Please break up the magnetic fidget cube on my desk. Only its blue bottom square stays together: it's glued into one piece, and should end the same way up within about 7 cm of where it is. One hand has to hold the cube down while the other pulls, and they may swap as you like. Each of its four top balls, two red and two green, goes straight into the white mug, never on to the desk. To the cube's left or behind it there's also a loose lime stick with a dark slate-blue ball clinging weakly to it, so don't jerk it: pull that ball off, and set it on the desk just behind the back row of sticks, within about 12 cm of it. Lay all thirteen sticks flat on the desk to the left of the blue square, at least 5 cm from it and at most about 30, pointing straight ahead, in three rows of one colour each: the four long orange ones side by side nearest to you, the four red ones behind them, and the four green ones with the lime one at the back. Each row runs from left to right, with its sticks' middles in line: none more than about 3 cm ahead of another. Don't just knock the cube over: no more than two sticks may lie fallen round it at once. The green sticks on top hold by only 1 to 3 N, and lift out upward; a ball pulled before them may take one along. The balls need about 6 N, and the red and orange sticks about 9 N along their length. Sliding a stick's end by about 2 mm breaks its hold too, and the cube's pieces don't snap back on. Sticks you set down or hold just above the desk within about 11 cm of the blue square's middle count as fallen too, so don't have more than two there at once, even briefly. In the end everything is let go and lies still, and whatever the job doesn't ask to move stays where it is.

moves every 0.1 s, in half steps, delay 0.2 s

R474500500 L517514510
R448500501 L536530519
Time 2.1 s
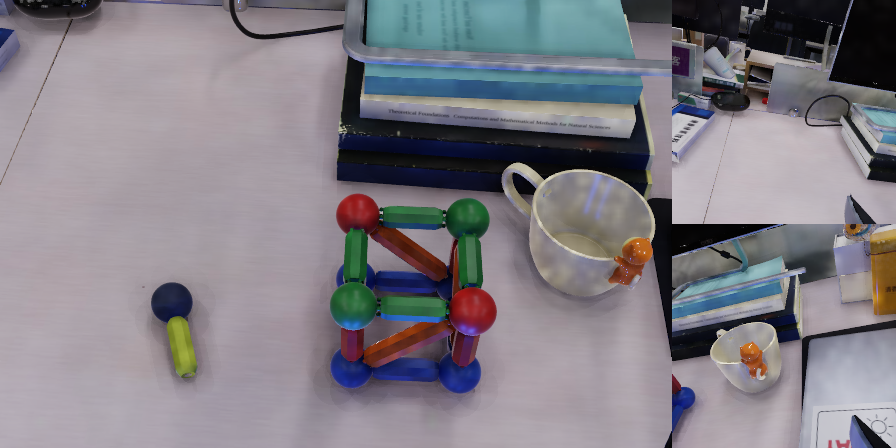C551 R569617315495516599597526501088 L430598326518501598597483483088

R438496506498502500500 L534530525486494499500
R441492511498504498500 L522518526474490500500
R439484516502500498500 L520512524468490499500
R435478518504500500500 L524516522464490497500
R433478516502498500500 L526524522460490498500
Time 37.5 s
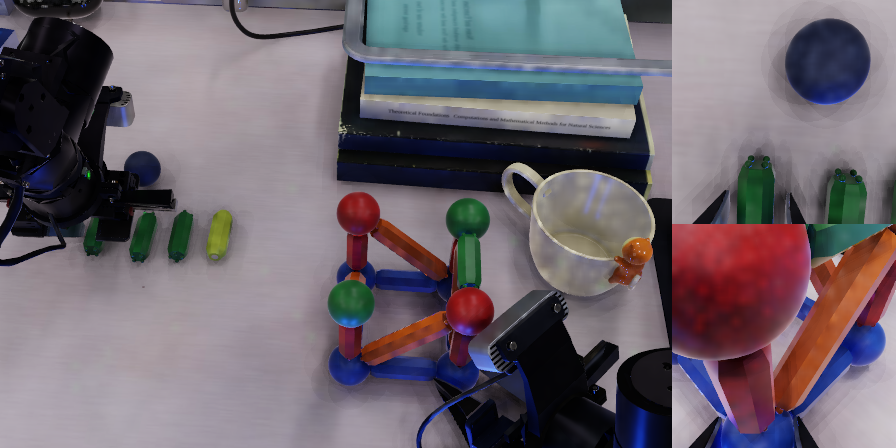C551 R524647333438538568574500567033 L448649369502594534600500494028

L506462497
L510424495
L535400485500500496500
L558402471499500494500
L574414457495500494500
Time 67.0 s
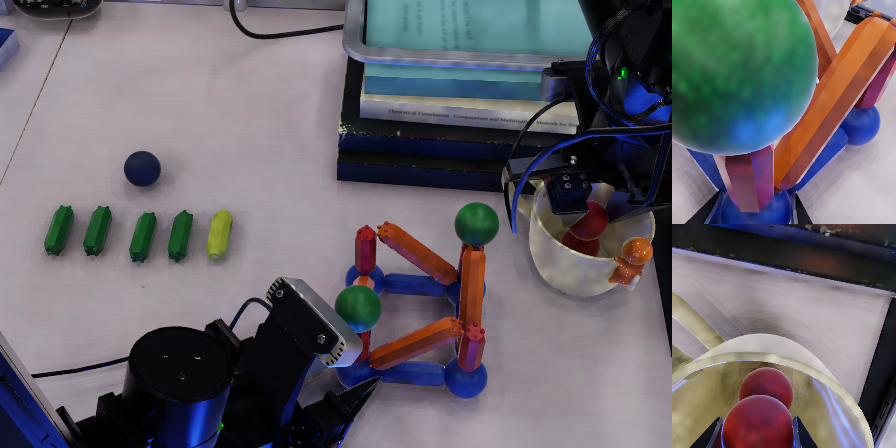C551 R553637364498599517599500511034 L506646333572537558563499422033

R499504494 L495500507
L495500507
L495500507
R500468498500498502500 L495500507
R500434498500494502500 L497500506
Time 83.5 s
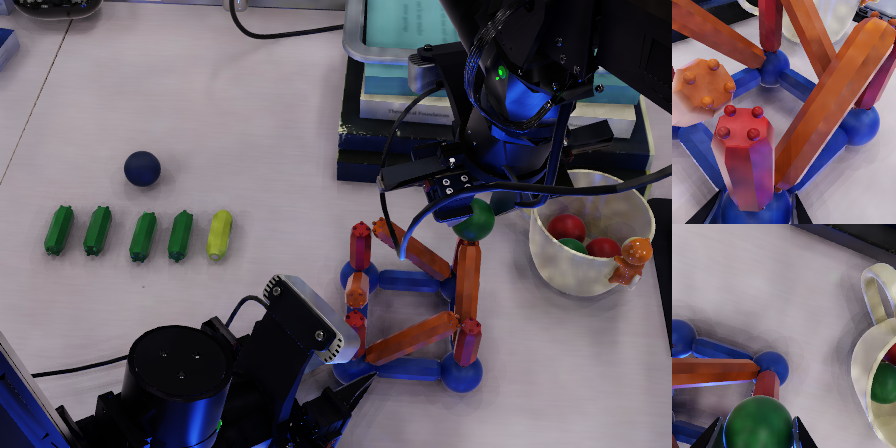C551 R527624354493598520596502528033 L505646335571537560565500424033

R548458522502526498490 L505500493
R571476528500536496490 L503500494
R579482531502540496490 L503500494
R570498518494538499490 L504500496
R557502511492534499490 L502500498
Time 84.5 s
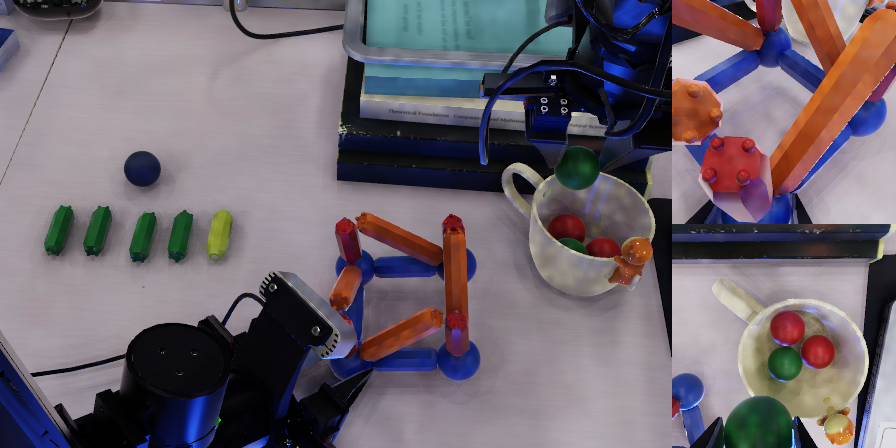C551 R548617361501599516599501488033 L505646335570537561566499425033

R518500502498512498490
R510498499498506500490
R510502499498506500490
R510508499498506500490
R508510499498506500490
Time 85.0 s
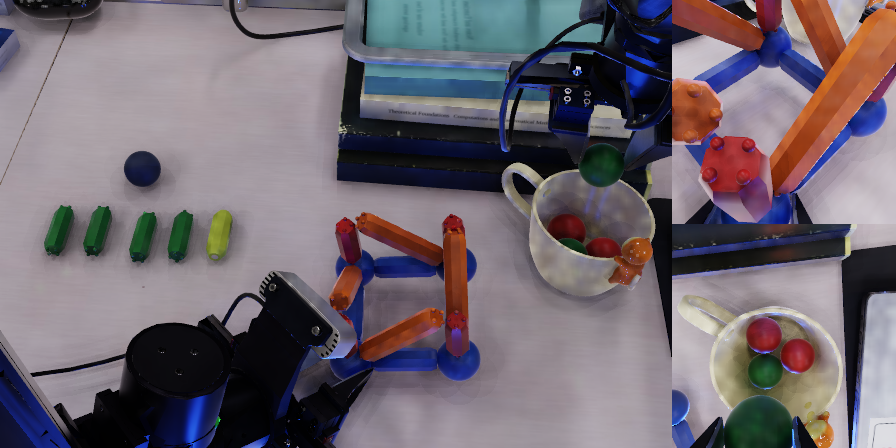C551 R552618362502599514598500480033 L505646335570537561566499425033

R506510501500506500490
R502506502
hold
hold
R502496500
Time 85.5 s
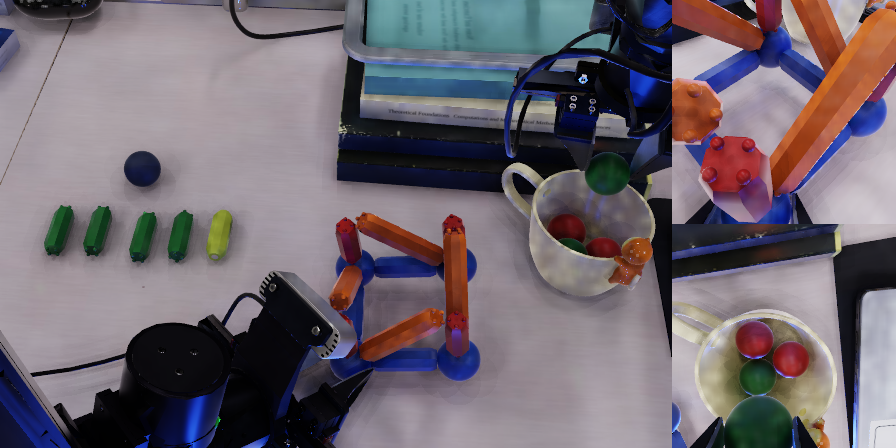C551 R553621362503599513597500476033 L505646335570537561566500425033

R502496498
R500496498
R500496500
R500494500
R500494500
R500496500
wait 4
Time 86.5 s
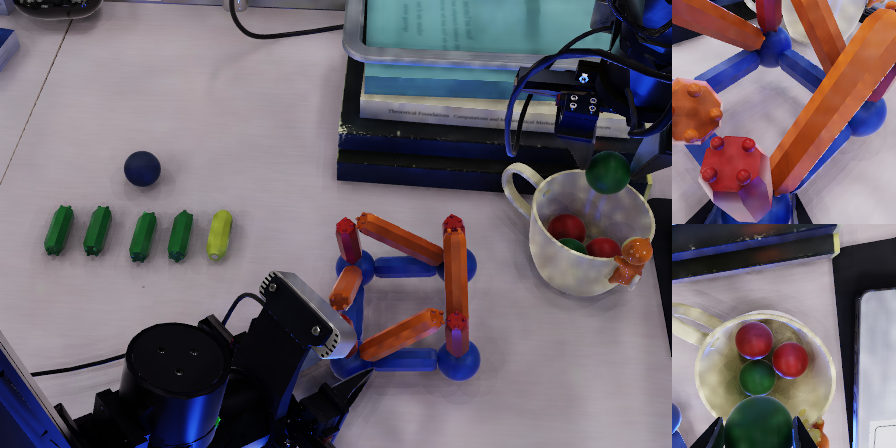C551 R553620362503599513597500476033 L505646335570537561566500425033

R500526498
R502552498
R500570502
R499570508
R499552508
R499538508
R499520506502502500514
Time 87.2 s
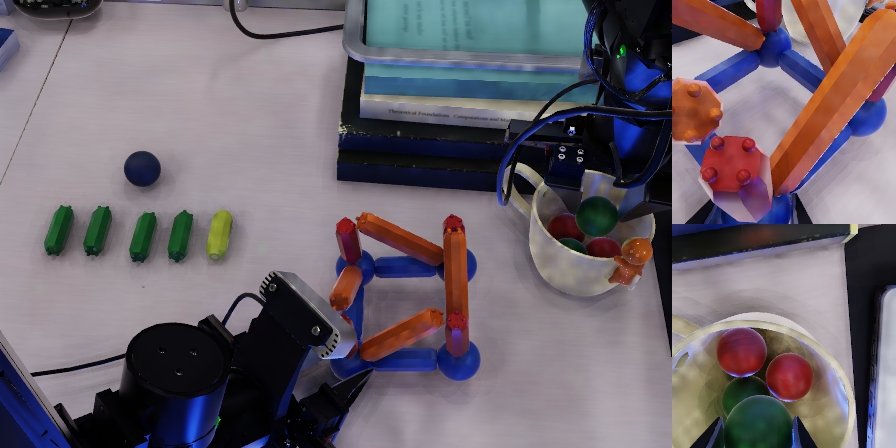C551 R554633361503599512597500476033 L505646335570537561566500425033

R498508504500500500511
R500506502500500500509
R500506502
R500508500
R500508500
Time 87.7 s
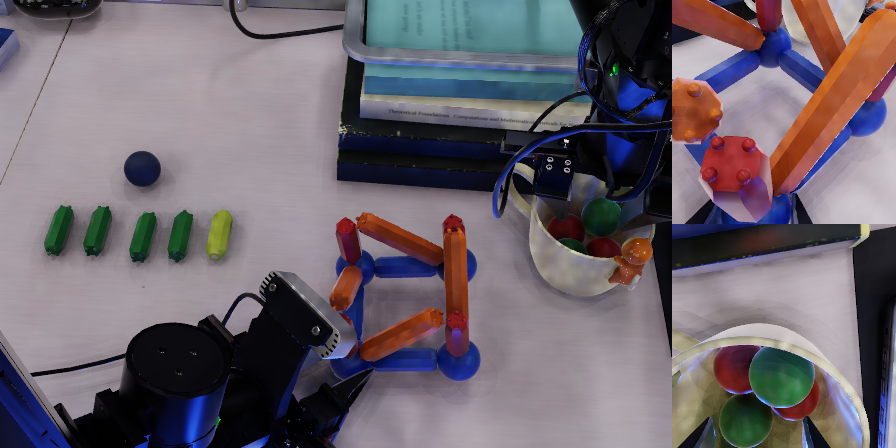C551 R554635362503599513597500476042 L505646335570537561566500425033

R500476500500498500500 L502500498500500500516
R500446500502496502500 L502500498500500500516
R502448498 L502498498500500500513
R497452486512488503500 L507478509505498493500
R490452481525480506500 L507478507505498493500
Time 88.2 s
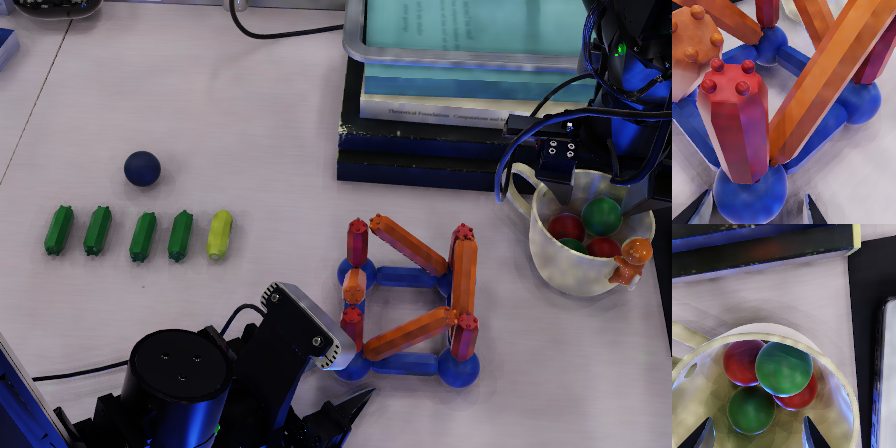C551 R553630362503599514597501477042 L504649334570541559565499424047

R480464474535474509500 L487470491505498493500
R471484469537472511500 L468462475506498495500
R467506465535470511507 L467456471507486491488
R467512469537470511507 L478452474511474489488
R467514473539470510500 L492446483515464485493
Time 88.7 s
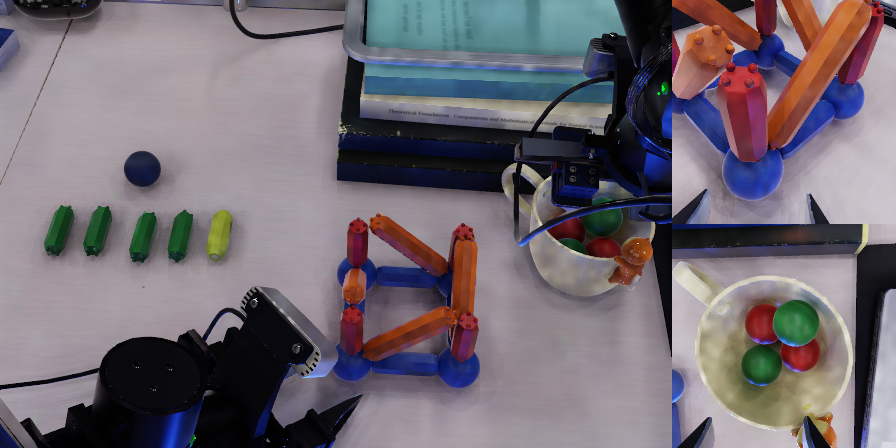C551 R551625352494594535600508495045 L500644329569538561566500425043

R467514473539470510500 L501440490514460483500
R465512473539470510500 L507454505513466485500
R465512471541472510500 L510470519509472489500
R467512471541472510500 L504486518505482493500
R467510471539470510500 L499492508502492496500
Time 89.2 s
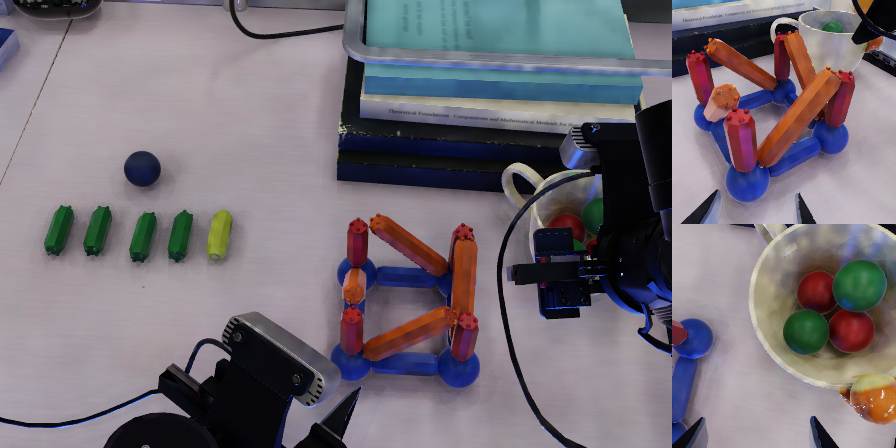C551 R545631343480582553598513517049 L501635326557527577580501440037

R467510469539470510500 L496496504
R465510467541470510500 L498496504
R465508467541470510500 L498496504
R467504471539472508500 L498494504
R474494484529480507500 L498496504
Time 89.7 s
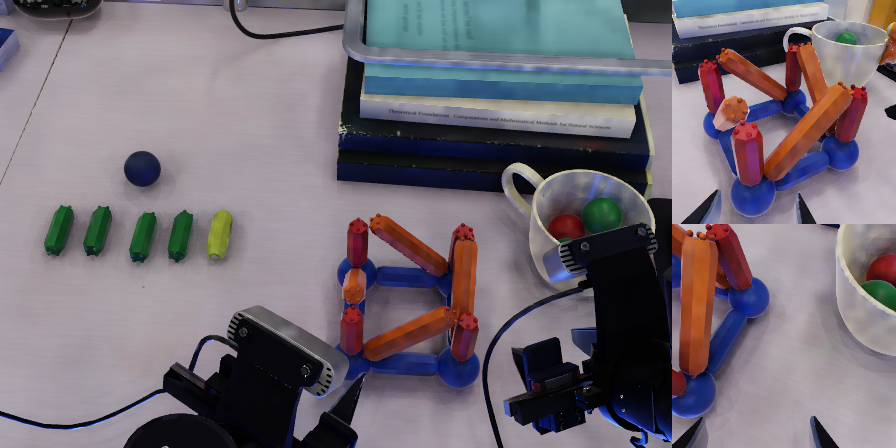C551 R539639331460562568590510543049 L502635327554526580583500444037

R477494488525482508500 L498496504
R479500486523484506500 L498496502
R480504482521484506500
R483496488518486504500
R485494491516488505500
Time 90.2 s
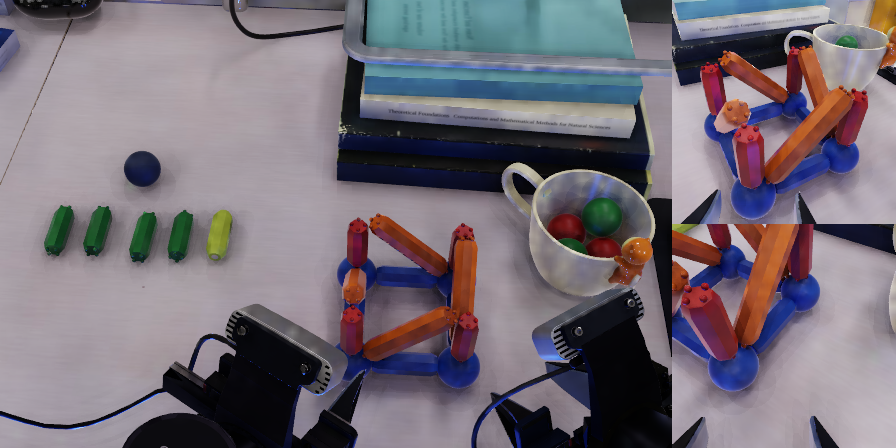C551 R535642326450549571583506555049 L502634327554525580583500444037

R484496495514490505500
R482500498513490505500
R482498500513490505500
R482498500512490503500
R486494499510492503500
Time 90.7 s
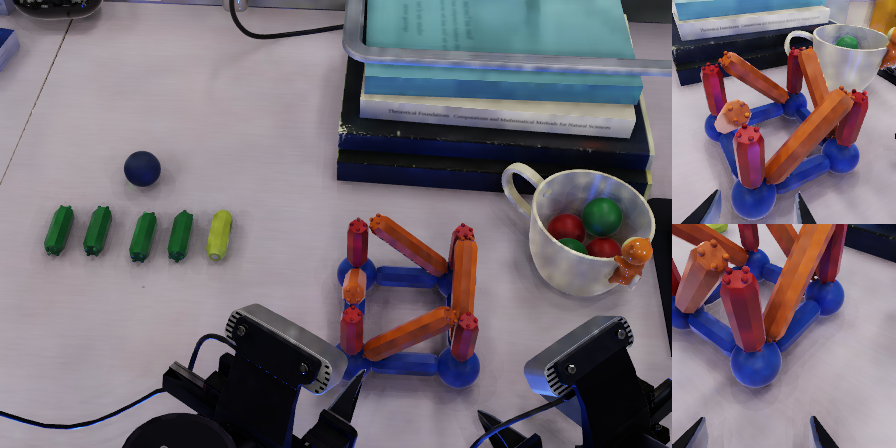C551 R533644325444542572580503560049 L502634327554525580583500444037

R492492499508494501500
R496492498504496502500
R496496498
R496496498
R496498498
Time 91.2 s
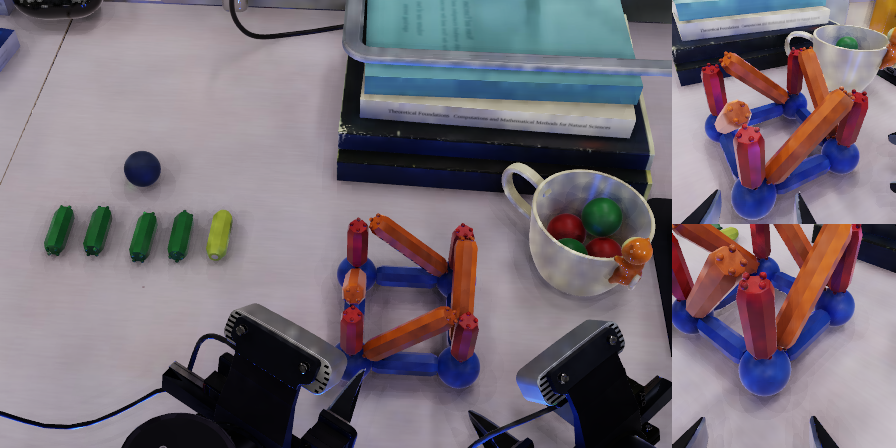C551 R532643325443539572578501562049 L502634327554525580583500444037

hold
hold
hold
hold
hold
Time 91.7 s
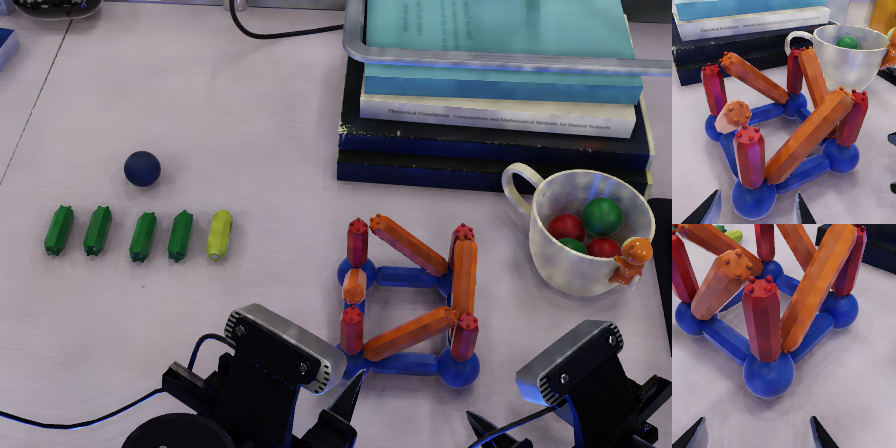C551 R531643325441538571578501563049 L502634327554525580583500444037

R490504517500498500500
R479508534502496500500
R472510541502494500500 L504504518
R469512537 L507508535
R474510526 L513510537
R482506520 L521510530
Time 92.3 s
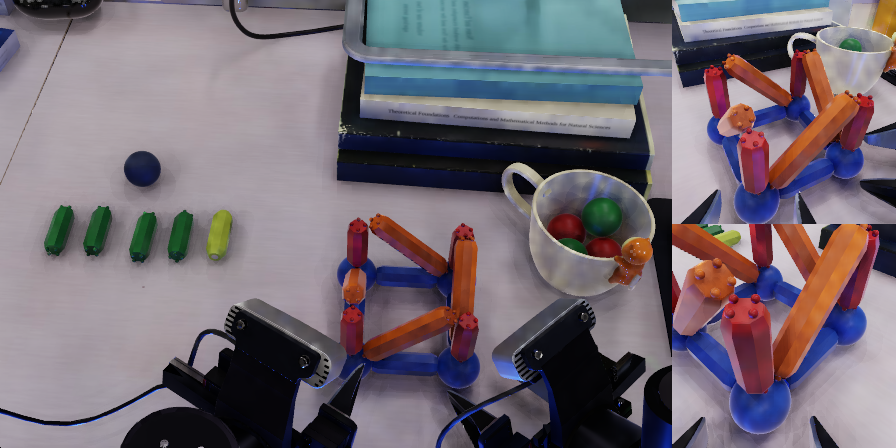C551 R526646332439539570576501566049 L502634331553524581584499446037

R493502511502502502460 L520508522
R498500504500502500460 L515508515
R500498502500500500466 L509508505500502502463
R500500502500500500468 L506508499500502502463
R500500502500500500468 L504504500500502502478
